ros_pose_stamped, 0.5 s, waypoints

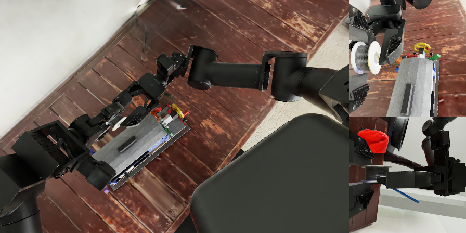R 415 26 310, 1 100 7, 99 -2 14, 27. L 423 33 324, 10 -59 -80, 11 81 -58, 54. Camera 180 48 953, 18 -20 -96, -75 -66 0
right_pose: {position: {x: 0.4149, y: 0.0256, z: 0.3097}, orientation: {x: -0.447, y: -0.513, z: -0.557, w: 0.477}}
right_gripper: {position: 0.0270}
left_pose: {position: {x: 0.4225, y: 0.0329, z: 0.3238}, orientation: {x: 0.035, y: 0.948, z: -0.309, w: 0.065}}
left_gripper: {position: 0.0543}

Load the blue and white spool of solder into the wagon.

right_pose: {position: {x: 0.4151, y: 0.0250, z: 0.3106}, orientation: {x: -0.450, y: -0.513, z: -0.555, w: 0.476}}
right_gripper: {position: 0.0452}
left_pose: {position: {x: 0.4222, y: 0.0318, z: 0.3240}, orientation: {x: 0.034, y: 0.948, z: -0.309, w: 0.066}}
left_gripper: {position: 0.0137}
